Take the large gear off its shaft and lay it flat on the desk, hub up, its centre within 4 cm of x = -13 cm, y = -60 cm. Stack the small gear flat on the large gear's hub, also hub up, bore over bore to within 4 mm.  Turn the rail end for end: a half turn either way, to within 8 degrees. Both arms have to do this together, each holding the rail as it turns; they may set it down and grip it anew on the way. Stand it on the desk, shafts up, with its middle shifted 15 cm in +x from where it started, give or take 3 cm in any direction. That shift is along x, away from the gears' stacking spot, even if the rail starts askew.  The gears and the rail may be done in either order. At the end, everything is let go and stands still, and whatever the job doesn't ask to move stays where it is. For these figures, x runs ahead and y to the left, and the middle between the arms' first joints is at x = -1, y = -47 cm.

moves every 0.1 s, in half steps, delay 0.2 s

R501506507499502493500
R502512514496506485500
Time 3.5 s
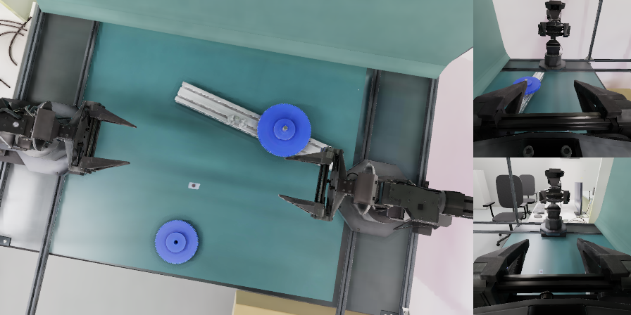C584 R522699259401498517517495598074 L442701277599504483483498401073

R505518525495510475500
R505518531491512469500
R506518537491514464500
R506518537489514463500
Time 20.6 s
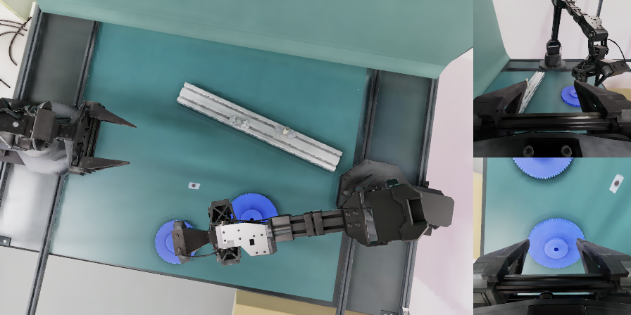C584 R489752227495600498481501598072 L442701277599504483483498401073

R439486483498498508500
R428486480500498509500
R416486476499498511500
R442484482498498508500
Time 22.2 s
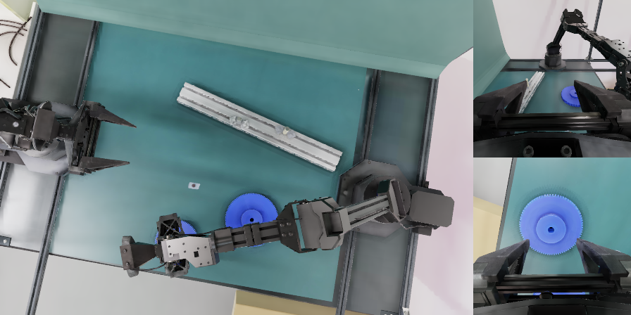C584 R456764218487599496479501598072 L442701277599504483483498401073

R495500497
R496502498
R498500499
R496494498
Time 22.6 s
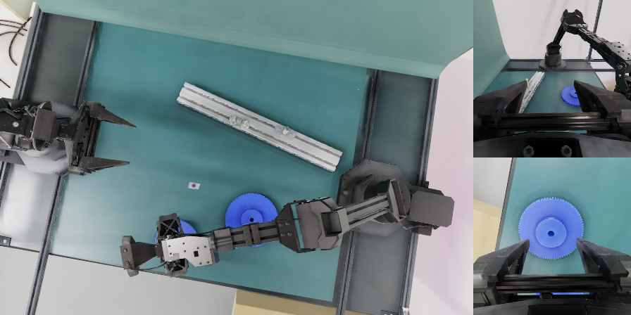C584 R456766218486599496479501598072 L442701277599504483483498401073

R496490500
R496488498
R496484498
R495484497
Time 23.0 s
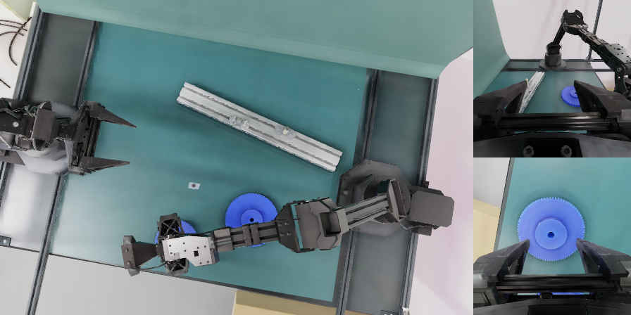C584 R456767218486599496479501598072 L442701277599504483483498401073

R496484500
R496484500
R496484498
R496486500
R496484498
R496484498
R496484498
R496486498
R496486500
R495484497
R496486498
R496484500
R496486498
R496486498
R496486498
R496486498
R496486500
R496486498
R499488497
R498488499
R495504497
R492520494
R493530496
R499540497
R504544500
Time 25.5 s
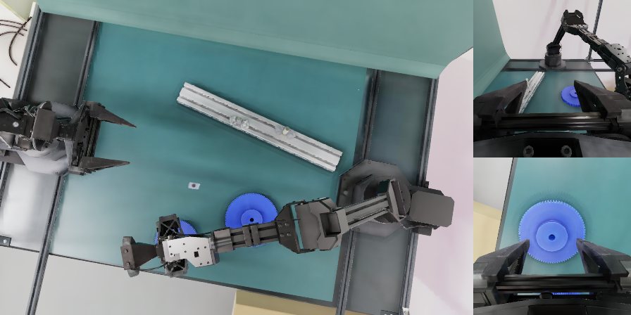C584 R455767217484599496479501598072 L442701277599504483483498401073

R505542503
R507542504
R505540503
R508542502
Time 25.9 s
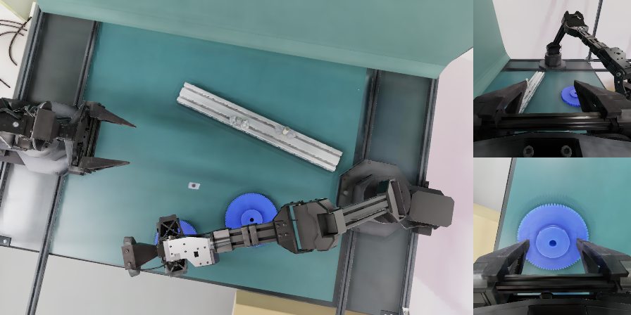C584 R454772217483598496479501598072 L442701277599504483483498401073

R508540502
R507524504
R507510504
R507510504500500496460
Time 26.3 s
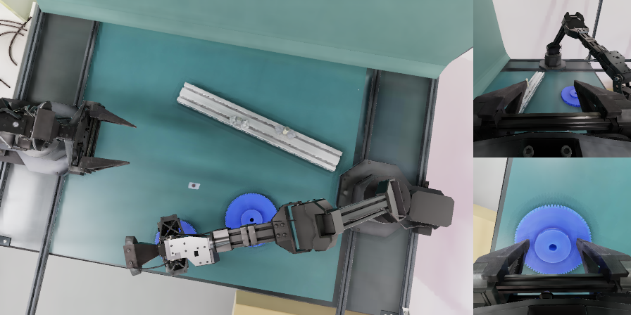C584 R454774217483598496479501598072 L442701277599504483483498401073

R505510503500500496460
R505508503500500496460
R504510504499500497460
R504510502501500498460
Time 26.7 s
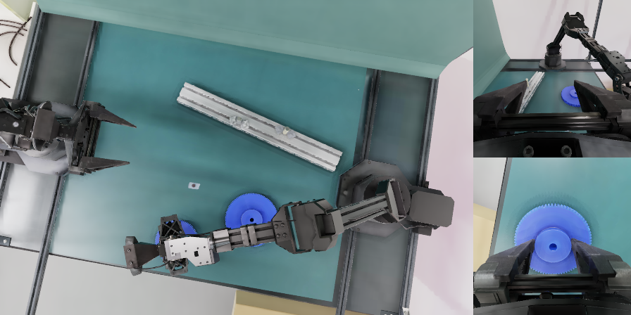C584 R454774217483599496479500598055 L442701277599504483483498401073

R504512502499500497460
R504490502
R504472504
R504430502
R498392504
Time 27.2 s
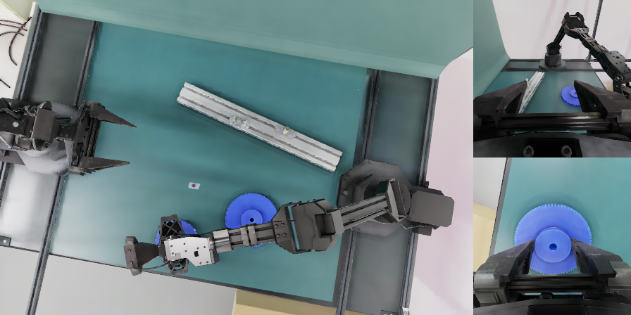C584 R455774217485599496479501598055 L442701277599504483483498401073

R504360504
R518348509499502506490
R540382518499502506490
R558416522499502506490
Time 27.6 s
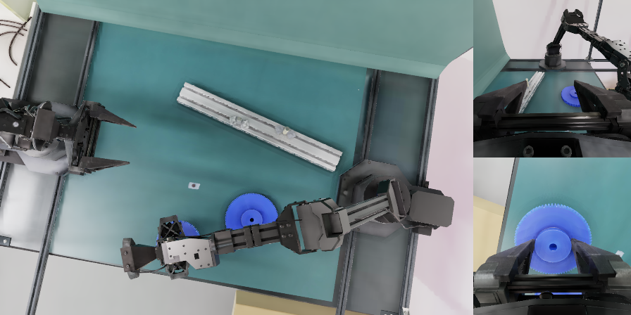C584 R458758217488599496478501598055 L442701277599504483483498401073

R568448525
R572468529
R577482529
R579490535
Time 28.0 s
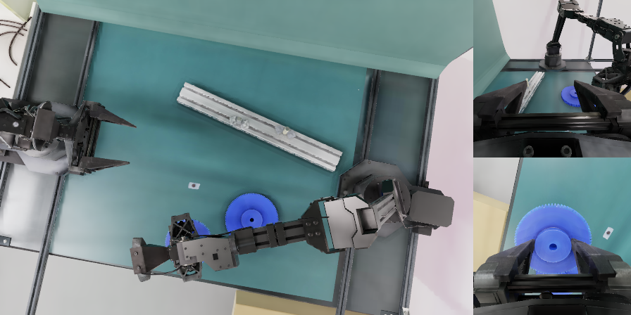C584 R469748220486599496479501598055 L442701277599504483483498401073

R580494533499504502490
R581494531
R582498532
R581500531
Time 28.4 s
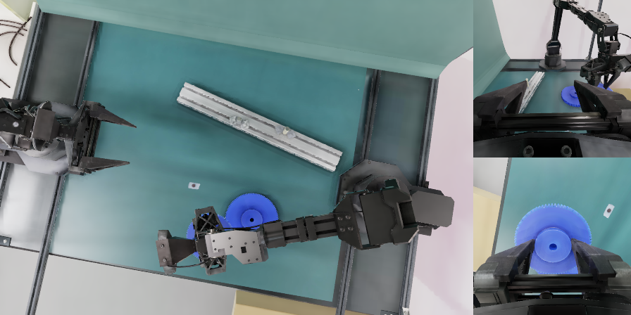C584 R482746223485599496480501598055 L442701277599504483483498401073

R581502531500502500490
R579504530
R579520530501504498490
R575534529
